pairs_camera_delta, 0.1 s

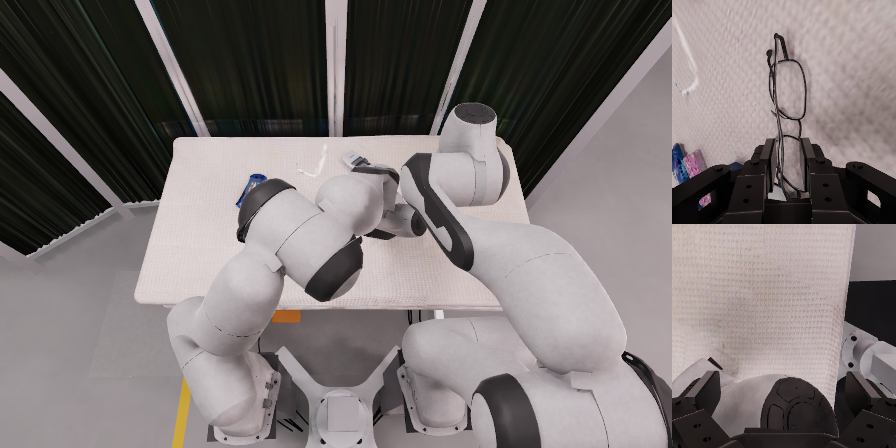R 240 -24 954, 0 51 86, 4 86 -51, 85. L 48 -27 1240, -48 -7 87, 50 80 34, 18. Camera 1122, 0 -48 -88

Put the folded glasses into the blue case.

L: position x=+7 y=-7 z=+1 rotation rx=+4.1 ry=-2.2 rz=+0.6 grip=+1
